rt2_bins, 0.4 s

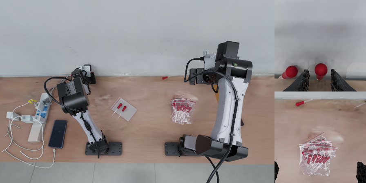R 274 -259 301, 46 2 -89, 1 -100 -2, 94. L 485 362 41, 88 0 -48, 1 -100 1, 29. Camera -105 28 859, 48 1 -88, 1 -100 -1

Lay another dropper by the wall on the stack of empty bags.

0 128 128 128 128 128 128 0 134 128 125 128 128 128 175
